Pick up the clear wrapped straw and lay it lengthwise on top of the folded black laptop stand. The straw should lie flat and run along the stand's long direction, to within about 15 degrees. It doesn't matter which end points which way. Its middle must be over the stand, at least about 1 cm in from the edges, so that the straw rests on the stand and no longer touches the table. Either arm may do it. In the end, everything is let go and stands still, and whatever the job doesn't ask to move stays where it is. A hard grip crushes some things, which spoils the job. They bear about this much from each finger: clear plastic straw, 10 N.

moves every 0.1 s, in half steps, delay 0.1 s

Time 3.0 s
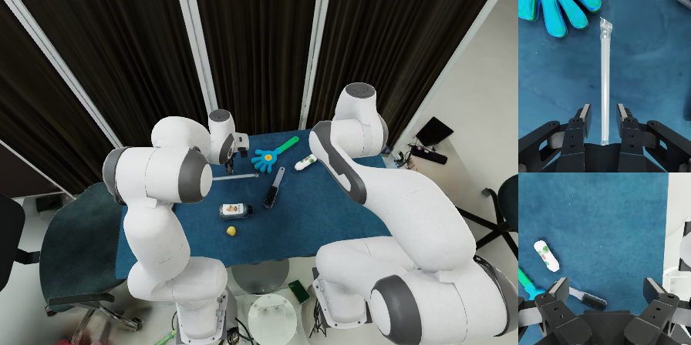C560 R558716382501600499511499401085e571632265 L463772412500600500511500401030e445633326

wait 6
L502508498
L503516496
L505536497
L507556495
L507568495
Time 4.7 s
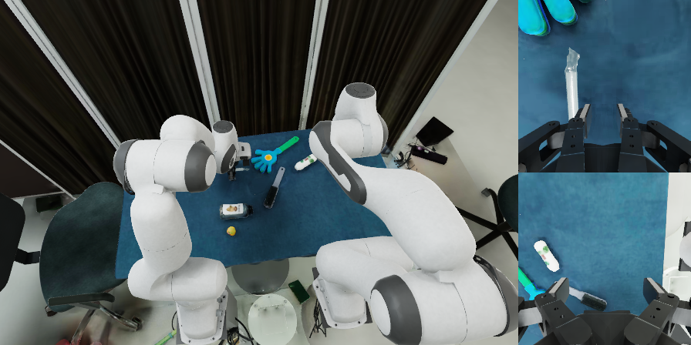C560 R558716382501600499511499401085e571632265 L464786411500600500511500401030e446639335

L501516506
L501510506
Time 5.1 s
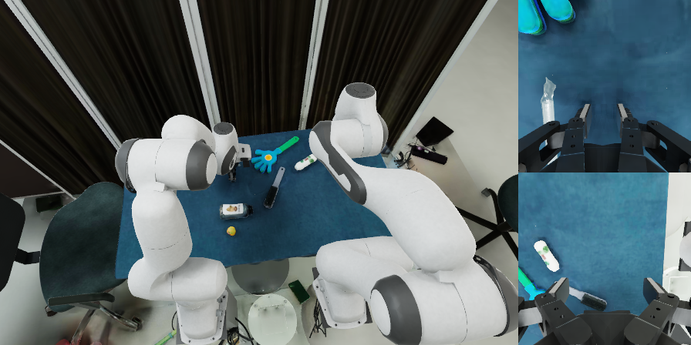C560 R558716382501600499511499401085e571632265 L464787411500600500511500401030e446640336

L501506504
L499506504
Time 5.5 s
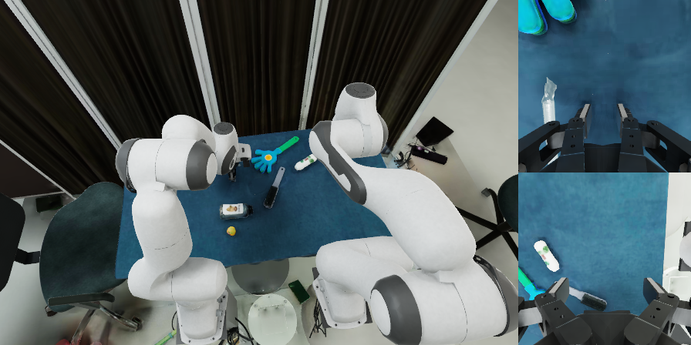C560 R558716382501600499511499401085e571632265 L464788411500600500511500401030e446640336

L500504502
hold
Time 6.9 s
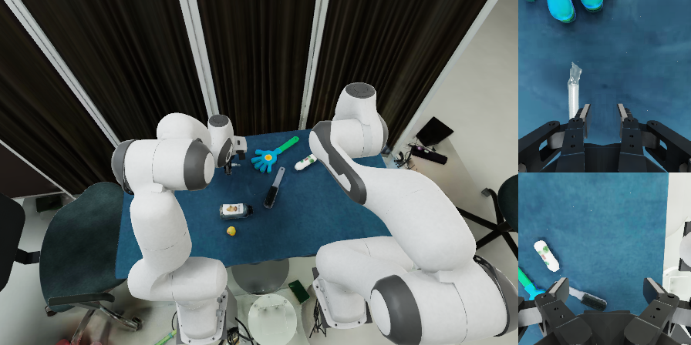C560 R558716382501600499511499401085e571632265 L460783417499600501512501401030e445639335

L432490534496510497500
L440500535496508497500
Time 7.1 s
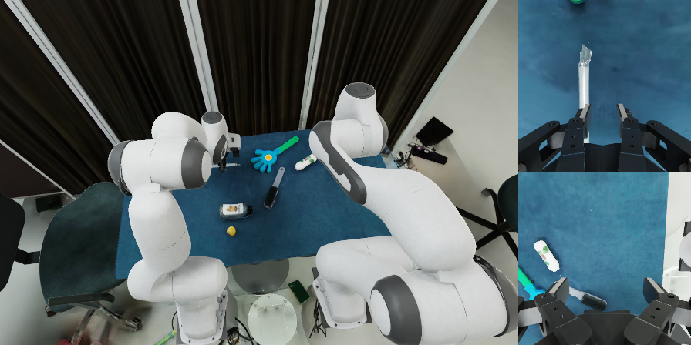C560 R558716382501600499511499401085e571632265 L452781421499600502511502401030e443639336

L446510536495506495500
L464526525495506495500
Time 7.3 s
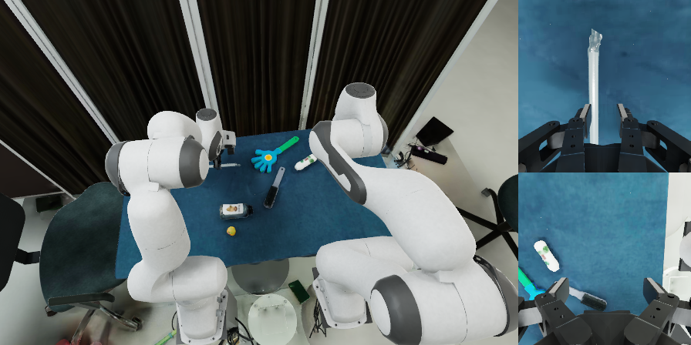C560 R558716382501600499511499401085e571632265 L447780424498600502510502400030e441640336

L477538517495504495500
L493542507495504495500
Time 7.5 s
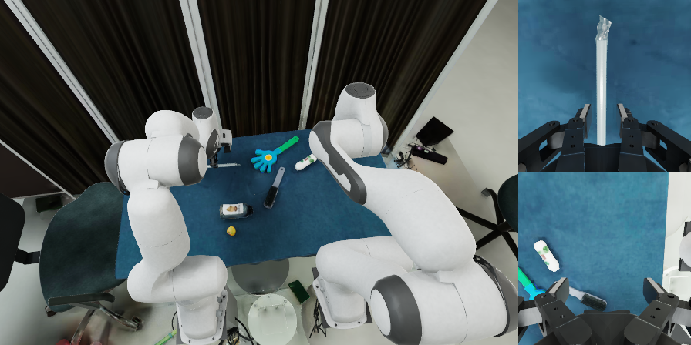C560 R558716382501600499511499401085e571632265 L444782426498600502509502400030e440642338

L500540502497504495500
L502528502499504496500
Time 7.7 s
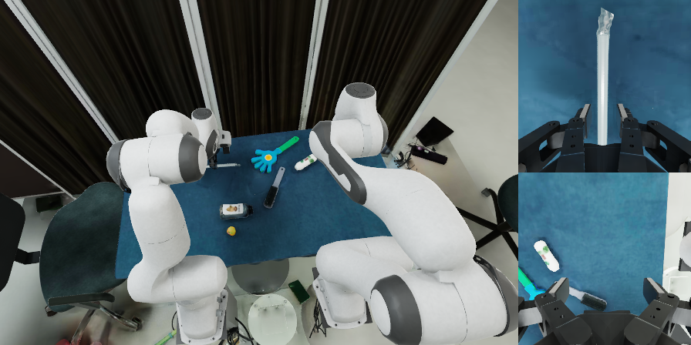C560 R558716382501600499511499401085e571632265 L444785426498600500510500400030e439643341

L502518502501504496500
L500508502
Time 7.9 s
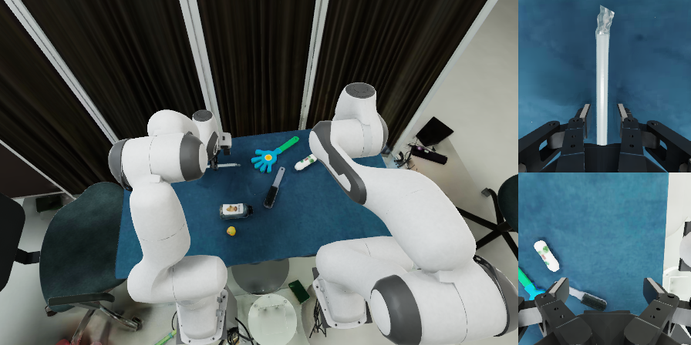C560 R558716382501600499511499401085e571632265 L444788426499600500510500400030e439645342

hold
L498498502
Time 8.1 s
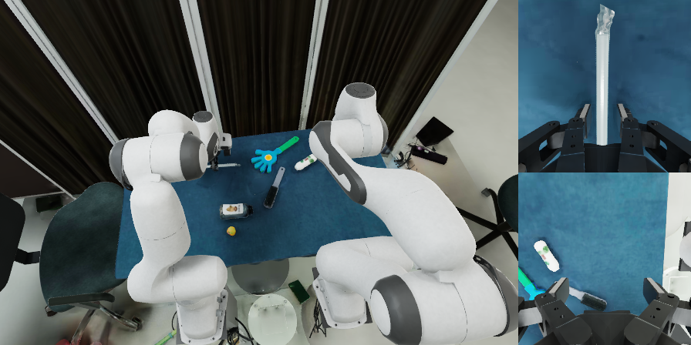C560 R558716382501600499511499401085e571632265 L444789426499600500510500400030e439645343

L498496502
L498496502
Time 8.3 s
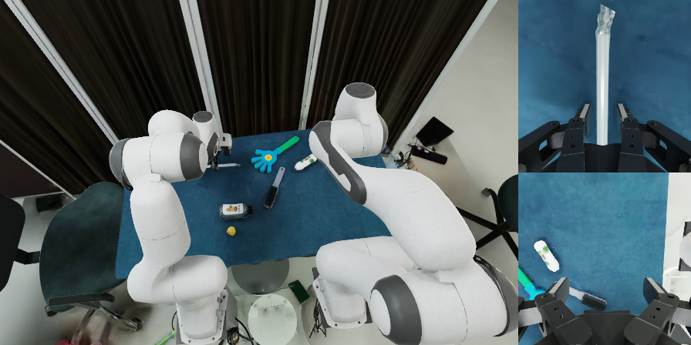C560 R558716382501600499511499401085e571632265 L444789426499600500510500400030e439645343

hold
hold
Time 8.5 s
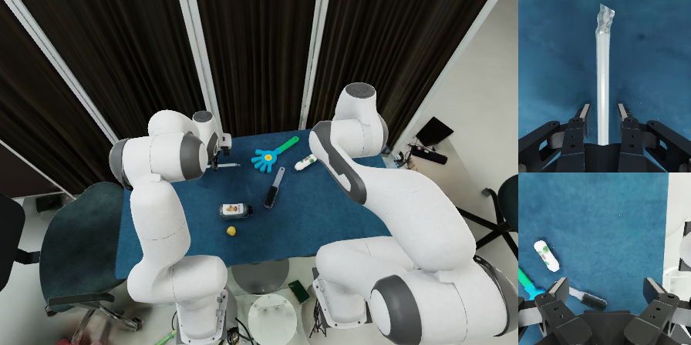C560 R558716382501600499511499401085e571632265 L444788426499600500508500400030e439645343

hold
hold
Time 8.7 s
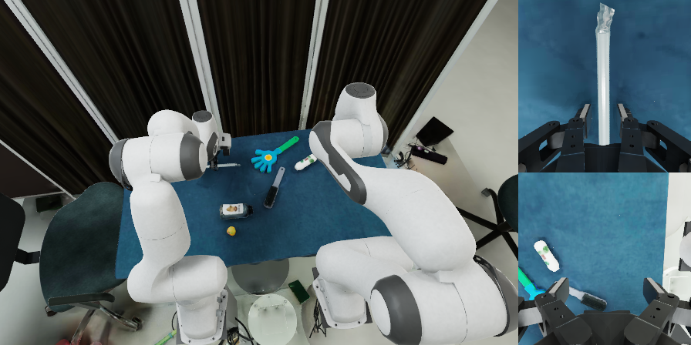C560 R558716382501600499511499401085e571632265 L443788427499600500507500400030e439645343

L504498499
L504498499
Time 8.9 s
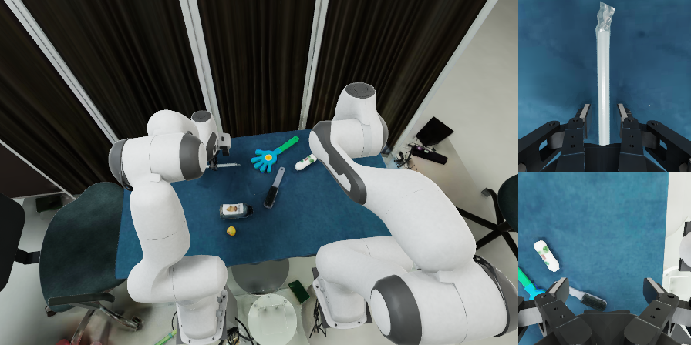C560 R558716382501600499511499401085e571632265 L443788427500600500508500400030e439645343

L504498499
L504498499
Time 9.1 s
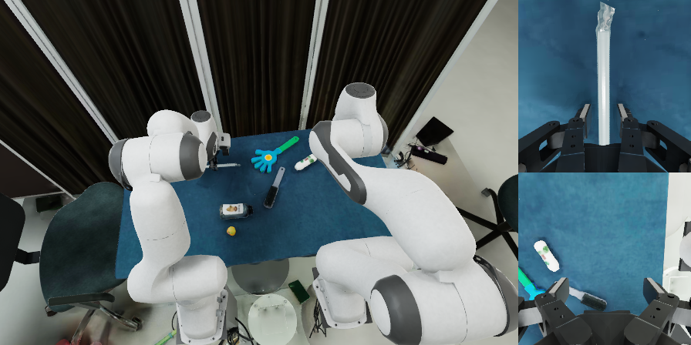C560 R558716382501600499511499401085e571632265 L443788427500600500508500400030e439645343

L504498499
hold
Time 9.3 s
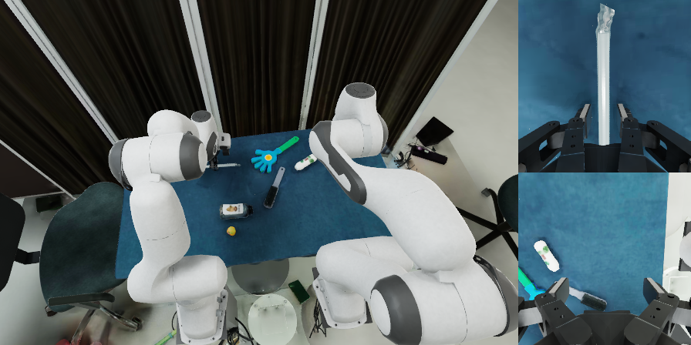C560 R558716382501600499511499401085e571632265 L444788427500600500508500400030e439645343

hold
hold
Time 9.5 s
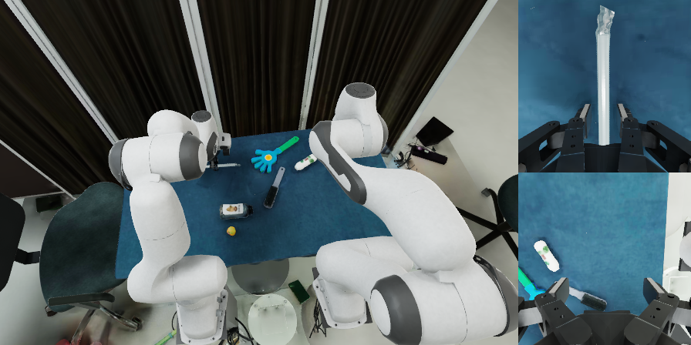C560 R558716382501600499511499401085e571632265 L444788427500600500508500400030e439645343

hold
L498500498500500500483
L500502498500500500483
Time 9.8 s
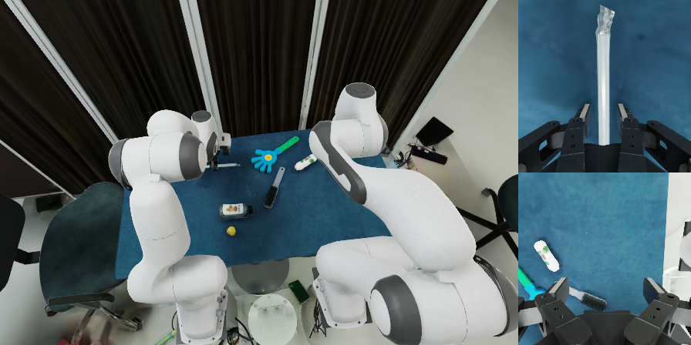C560 R558716382501600499511499401085e571632265 L444788427500600500508500400029e439645343

L500502498500500500484
hold
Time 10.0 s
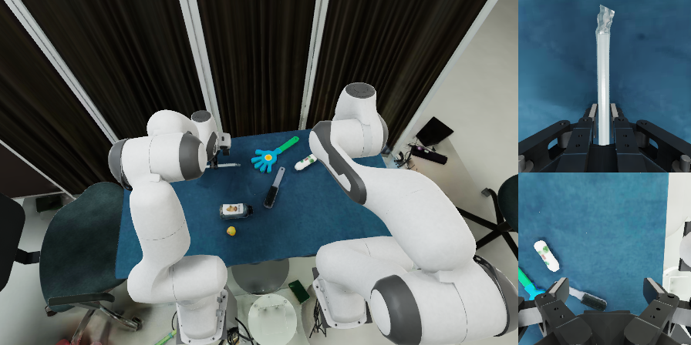C560 R558716382501600499511499401085e571632265 L444788427500600500508500400014e439645343

L500486498
L500472498
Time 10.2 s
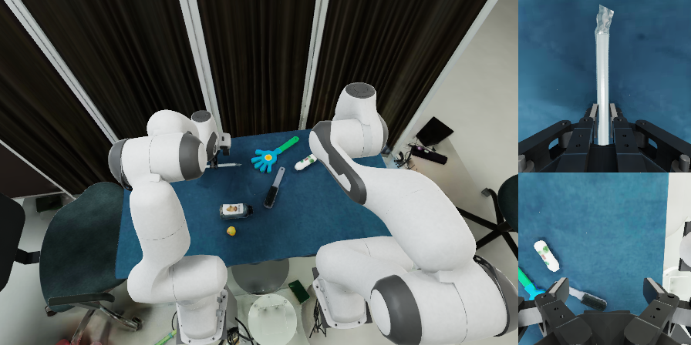C560 R558716382501600499511499401085e571632265 L444788427500600500508500400013e439645343

L499428496500498500500
L495386493498496502500
L474362460498480502500
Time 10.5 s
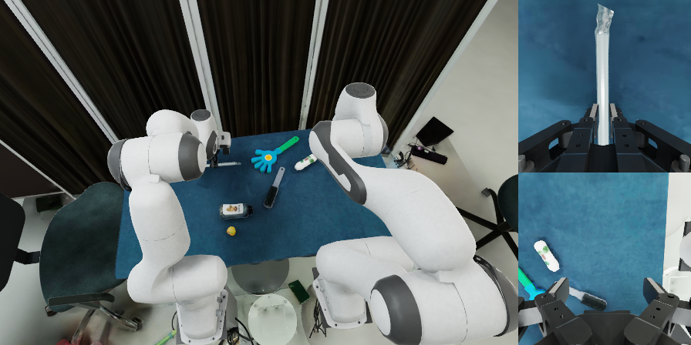C560 R558716382501600499511499401085e571632265 L444785427501600500509500400013e439644341

L454354428500466502500
L429394382500448502500
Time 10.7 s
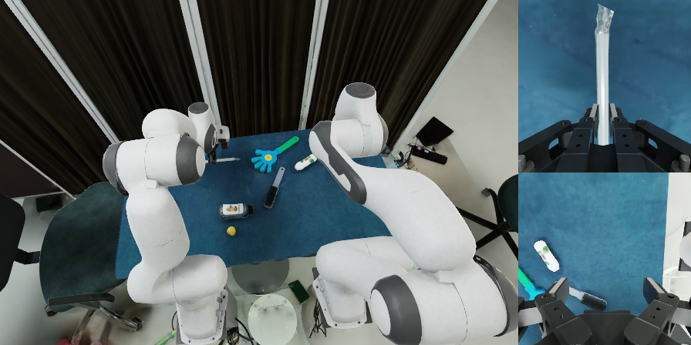C560 R558716382501600499511499401085e571632265 L443776427501600500512500401013e439640336

L412438345500436502500
L402474321498426502500
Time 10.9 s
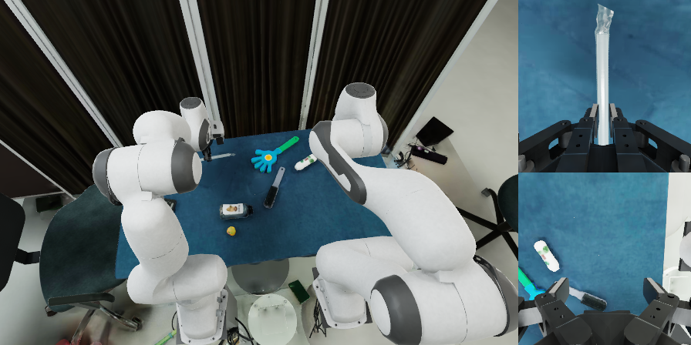C560 R558716382501600499511499401085e571632265 L438767422501600500524500403013e439634327

L402492317500420502500
L405496324502416502500
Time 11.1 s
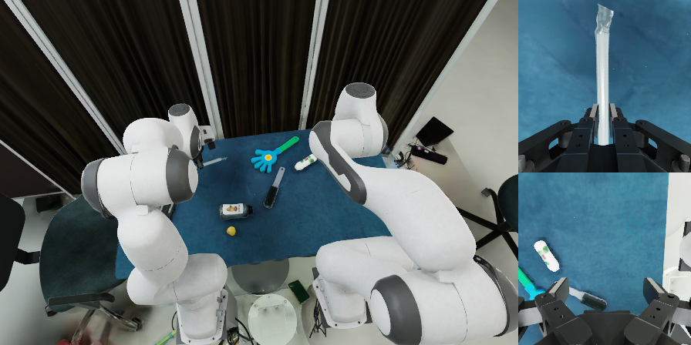C560 R558716382501600499511499401085e571632265 L430766410501600499541498409013e438630319

L410492331504412503500
L414488335504412503500
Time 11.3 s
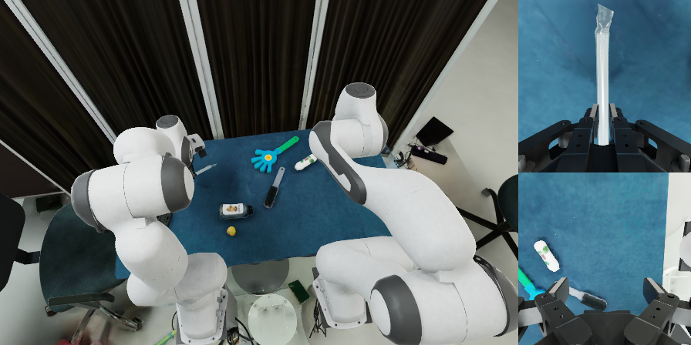C560 R558716382501600499511499401085e571632265 L422767398501600498559498419013e438628312

L413486337504412503500
L413486337504418503500
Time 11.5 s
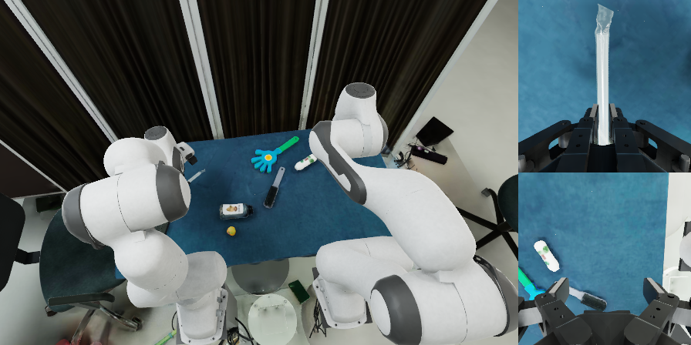C560 R558716382501600499511499401085e571632265 L415767387501600498575498434013e437626305

L413486339506422503500
L416496344505430505500
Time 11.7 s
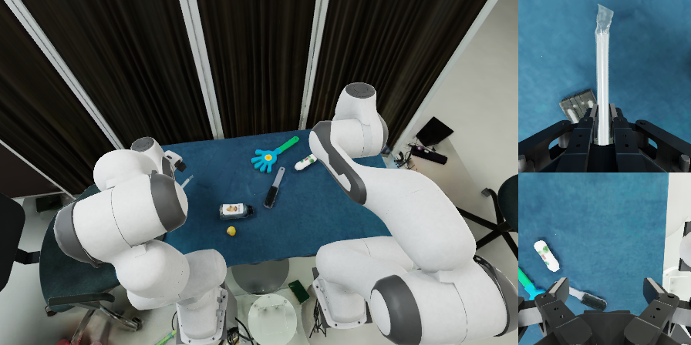C560 R558716382501600499511499401085e571632265 L407767375502600498587497452013e438625298

L418504348505438507500
L440530378503454507500
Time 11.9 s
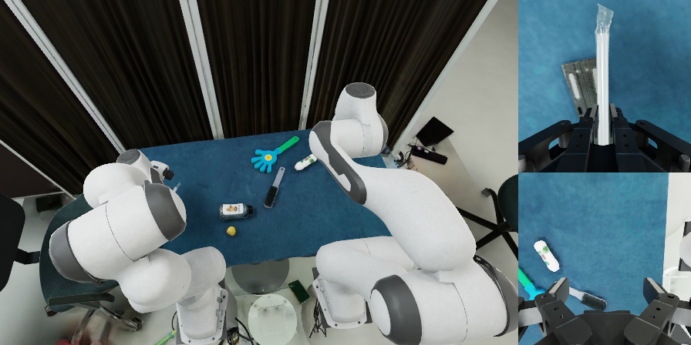C560 R558716382501600499511499401085e571632265 L400767364502600498595497468013e438624291

L459552409503468505500
L484554447501482504500
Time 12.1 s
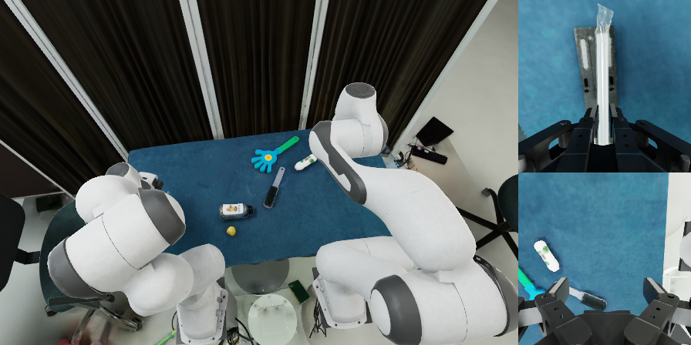C560 R558716382501600499511499401085e571632265 L394769355501600500598498479013e439624288

L498552473499492504500
L502540488
